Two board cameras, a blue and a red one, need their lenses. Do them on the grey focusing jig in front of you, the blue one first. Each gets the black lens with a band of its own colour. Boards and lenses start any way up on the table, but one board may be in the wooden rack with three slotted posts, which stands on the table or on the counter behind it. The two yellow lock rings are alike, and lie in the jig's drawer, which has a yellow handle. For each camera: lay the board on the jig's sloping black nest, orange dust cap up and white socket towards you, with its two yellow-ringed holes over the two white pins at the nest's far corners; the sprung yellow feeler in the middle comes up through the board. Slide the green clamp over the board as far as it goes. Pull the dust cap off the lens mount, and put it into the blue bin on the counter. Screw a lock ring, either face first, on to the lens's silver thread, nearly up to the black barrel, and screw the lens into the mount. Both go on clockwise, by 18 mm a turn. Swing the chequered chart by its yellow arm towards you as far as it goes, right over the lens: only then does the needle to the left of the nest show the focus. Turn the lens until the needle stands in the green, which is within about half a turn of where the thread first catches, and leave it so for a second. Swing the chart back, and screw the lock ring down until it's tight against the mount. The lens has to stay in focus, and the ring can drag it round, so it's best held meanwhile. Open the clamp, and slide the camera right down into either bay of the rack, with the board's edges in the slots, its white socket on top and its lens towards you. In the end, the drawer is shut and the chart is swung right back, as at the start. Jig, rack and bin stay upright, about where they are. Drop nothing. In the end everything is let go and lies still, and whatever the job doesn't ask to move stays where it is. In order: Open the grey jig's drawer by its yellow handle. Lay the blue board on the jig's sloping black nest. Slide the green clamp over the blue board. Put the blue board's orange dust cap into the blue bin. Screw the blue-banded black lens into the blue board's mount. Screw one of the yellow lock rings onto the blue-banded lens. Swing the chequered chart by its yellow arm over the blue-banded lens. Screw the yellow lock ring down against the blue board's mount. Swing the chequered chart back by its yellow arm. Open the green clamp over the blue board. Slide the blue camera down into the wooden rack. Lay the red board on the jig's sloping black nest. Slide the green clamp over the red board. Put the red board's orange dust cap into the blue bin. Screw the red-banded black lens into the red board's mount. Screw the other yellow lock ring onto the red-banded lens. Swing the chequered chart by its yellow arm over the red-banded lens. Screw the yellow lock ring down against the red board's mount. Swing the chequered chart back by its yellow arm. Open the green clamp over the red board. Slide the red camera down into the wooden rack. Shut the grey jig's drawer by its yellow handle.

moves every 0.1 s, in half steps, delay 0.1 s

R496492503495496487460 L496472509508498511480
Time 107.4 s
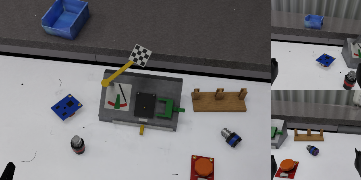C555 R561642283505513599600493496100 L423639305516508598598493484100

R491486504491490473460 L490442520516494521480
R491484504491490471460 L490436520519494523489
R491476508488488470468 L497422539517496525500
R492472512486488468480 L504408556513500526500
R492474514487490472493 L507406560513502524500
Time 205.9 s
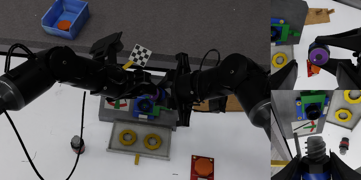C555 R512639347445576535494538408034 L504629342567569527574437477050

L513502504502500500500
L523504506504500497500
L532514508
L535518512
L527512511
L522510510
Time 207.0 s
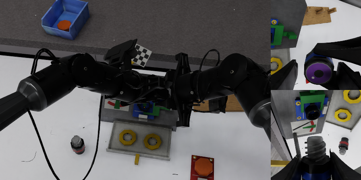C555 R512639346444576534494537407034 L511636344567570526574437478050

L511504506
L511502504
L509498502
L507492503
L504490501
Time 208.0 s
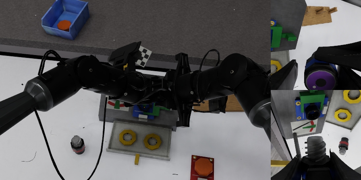C555 R512639346444576534494537407034 L513639345567569525574437477050

L500494500
L500494500
L500494500
L500496498
L500496498
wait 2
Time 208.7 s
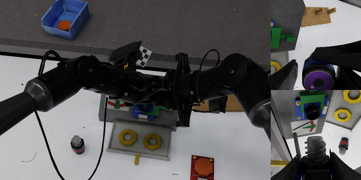C555 R512639346444576534494537407034 L513638345568569526574437476050

hold
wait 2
L498500500498500502500
L496500499
hold
hold
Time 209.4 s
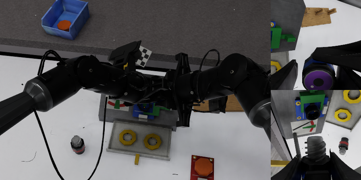C555 R512639346444576534494537407034 L513638345567569526574437476050

hold
hold
L500498498498500502460
L500498498500500502460
L500498500500500500464
L500500500500500500467
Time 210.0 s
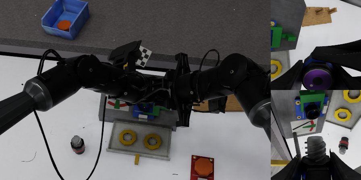C555 R511639346444576534494537407034 L513638345567570526574437477034

L500500500500500500466
L500500500500500500466
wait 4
R500500500502500500515
R500500500500500500515
R500500500500500500513
hold
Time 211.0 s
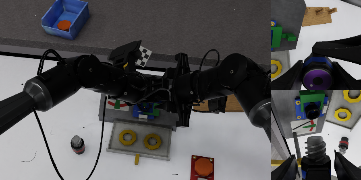C555 R511639346444576534494537407047 L513638345567570526574437477034

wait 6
R515492493500500498500
R530482484497500496500
R535480479498498490510 L483496497498500502490
R537482479501496484510 L468494494497500505490
R527504483505492473506 L443486503499496506490
R520524486505488464500 L425482512501492508490
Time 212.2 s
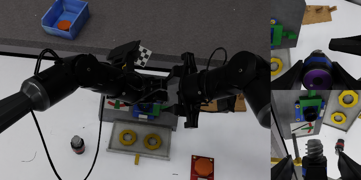C555 R516636344448578534498538408056 L511636344566571525575438476034

R512538490505486460500 L414480520503486507490
R506542491505486460500 L411482523505486507490
R507540495504488467500 L418486519505486505490
R509544496505486464500 L421486515505486505490
R510550498507484460500 L421484513505486505490
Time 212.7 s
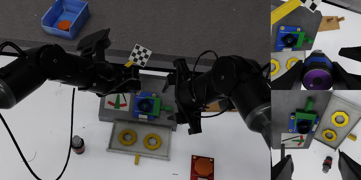C555 R517641341463587533517541410057 L495630347562571533579442480034

R510554500508482456500 L432484509505488505490
R511554504510480453500 L446486506505490503490
R512550508512478453500 L468498504500494502490
R512546510513478453500 L485508505
R508544513515476452500 L493516505
